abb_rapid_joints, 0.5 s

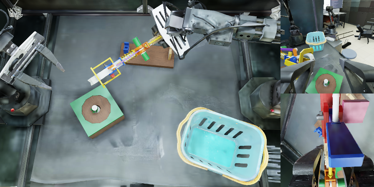R joints -14 2 4 -19 64 136, 160 -46 223, 36 26 -89, -72 -53 -45, 19. L joints 62 -52 55 106 -91 -85, -17 241 302, -48 -83 -26, -86 51 -2, 52. Camera -248 -5 862, 32 2 -95, 2 -100 -2
T_ROB_R: MoveAbsJ [-13.7,1.7,4.2,-18.8,63.8,136.0], vmax, fine, tool0;
T_ROB_R: g_MoveTo 18.7;
T_ROB_L: MoveAbsJ [61.5,-51.7,55.1,106.0,-91.0,-84.7], vmax, fine, tool0;
T_ROB_L: g_MoveTo 51.5;

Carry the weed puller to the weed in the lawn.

T_ROB_R: MoveAbsJ [-4.9,-4.4,5.3,-30.8,60.3,126.8], vmax, fine, tool0;
T_ROB_R: g_MoveTo 0.0;
T_ROB_L: MoveAbsJ [61.5,-49.6,55.0,105.4,-90.6,-84.8], vmax, fine, tool0;
T_ROB_L: g_MoveTo 52.1;
